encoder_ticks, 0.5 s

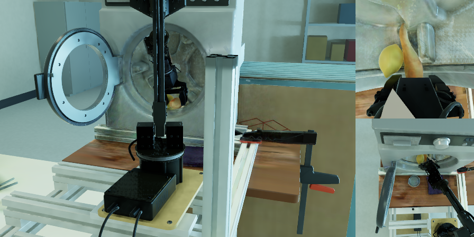R joints 21 6 23 -21 47 34, 325 88 136, 35 -15 -93, -4 -99 14, 47. Camera -623 -256 392, 90 32 -29, 33 -94 0
2291,2113,2314,1812,2584,2437,47

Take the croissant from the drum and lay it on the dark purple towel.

2279,2149,2288,1810,2580,2446,46
